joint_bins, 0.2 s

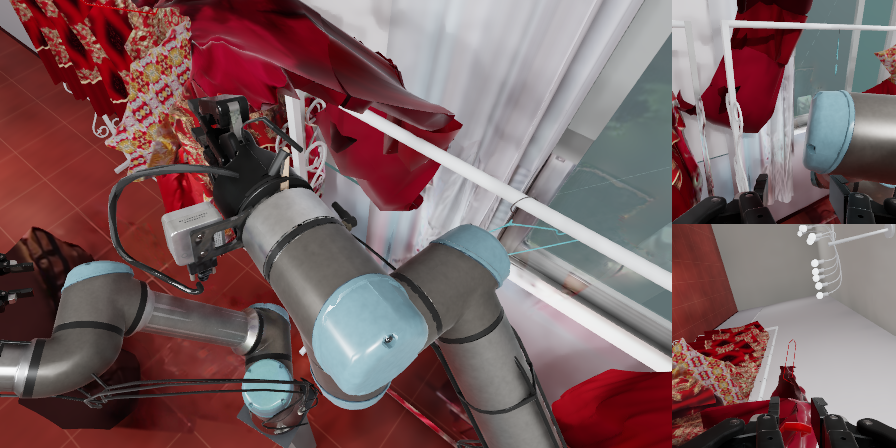R joints 157 -93 50 -130 -94 103, 108 289 2036, 46 88 -11, 24 0 97, 29. L joints 36 -133 -15 -189 77 -5, -91 705 1598, 70 -60 -38, -65 -76 0, 54. Camera -127 -2 2360, 48 26 -83, 48 -88 0

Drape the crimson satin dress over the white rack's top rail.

130 128 129 126 126 127 1 128 128 128 128 128 128 158
